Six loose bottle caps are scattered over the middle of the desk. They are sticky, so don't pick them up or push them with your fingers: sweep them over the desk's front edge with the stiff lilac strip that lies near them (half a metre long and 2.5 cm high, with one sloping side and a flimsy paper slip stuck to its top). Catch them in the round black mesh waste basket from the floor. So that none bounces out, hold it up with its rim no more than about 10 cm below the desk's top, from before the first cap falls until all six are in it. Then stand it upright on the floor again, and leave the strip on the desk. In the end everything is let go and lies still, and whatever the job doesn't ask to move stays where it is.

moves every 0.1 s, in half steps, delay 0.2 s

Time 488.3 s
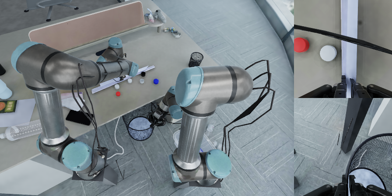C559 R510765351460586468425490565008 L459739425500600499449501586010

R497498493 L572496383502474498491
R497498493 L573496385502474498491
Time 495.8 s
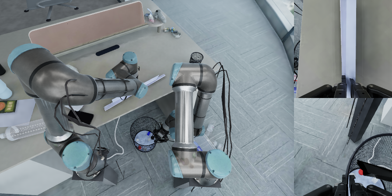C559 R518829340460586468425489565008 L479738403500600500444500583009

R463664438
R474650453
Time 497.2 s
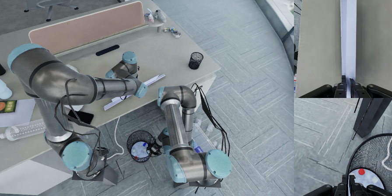C559 R511866329460586468425489565008 L478738403500600500444500583009

hold
hold
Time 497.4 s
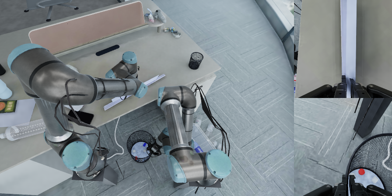C559 R511866328460586468425489565008 L478738403500600500444500583009

hold
R500498502502500500540 L500500500500500500538
R500498502502500500540 L500500500500500500538
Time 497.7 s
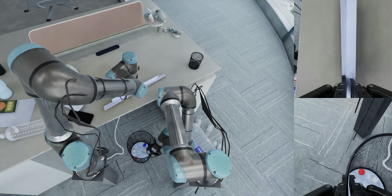C559 R511866328460586468425489565008 L478738403500600500444500583009

R500498502502500500540 L500500500500500500538
R500498500500500500540 L500500500500500500538
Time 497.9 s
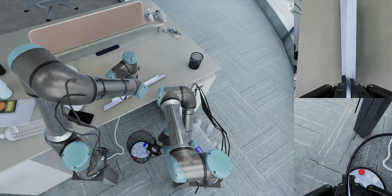C559 R511866329460586468425489565008 L478738403500600500444500583009

R506488501500500500535 L500488500500500500526
R511478507498500500520 L500476500500500500513
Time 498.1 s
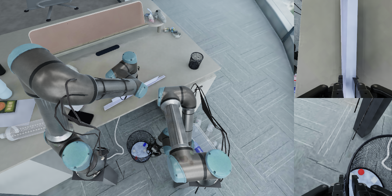C559 R511866329460586469425489565033 L478738403500600500444500583034

R523452517500500500506 L500446500
R533428528500500500505 L500420500
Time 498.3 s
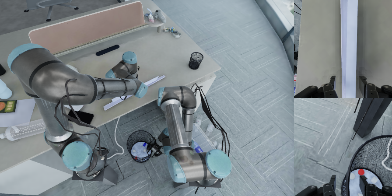C559 R511865329460586469425489565048 L478738403500600500444500583047

R541412534 L500402500
R547402537 L500392500
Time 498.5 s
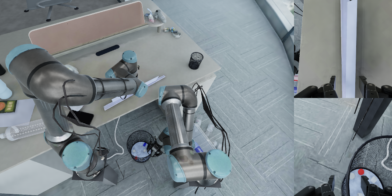C559 R512862330460586469425489565054 L478735403500600500444500583047

R542414532 L500404500
R535428526 L500418500
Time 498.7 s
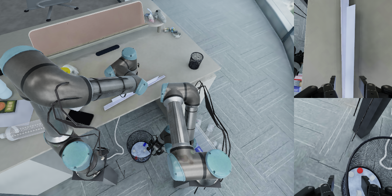C559 R515855332460586469425489565054 L478727403500600500444500583047

R523450517 L500444500
R514470511 L500466500
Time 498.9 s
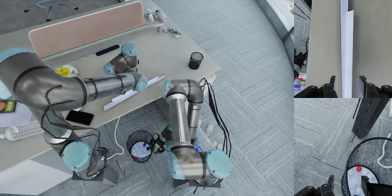C559 R517851334460586469425488565054 L478723403500600500444500583047

R508484508 L500480500
R505492505 L500490500
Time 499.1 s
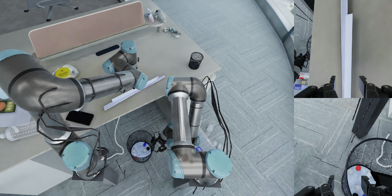C559 R519849335460586469425488565054 L478720403500600500444500583047

R503496503 L500494500
hold
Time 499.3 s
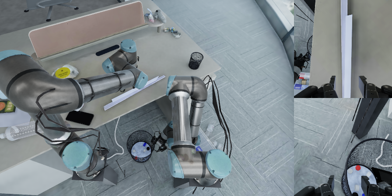C559 R519848335460586469425488565054 L478719403500600500444500583047

hold
hold
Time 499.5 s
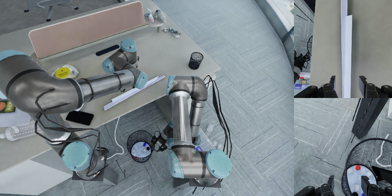C559 R519848335460586469425489565054 L478719403500600500444500583047

hold
hold
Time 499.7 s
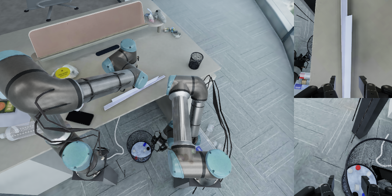C559 R519847335460586469425489565054 L478718403500600500444500583047

hold
hold
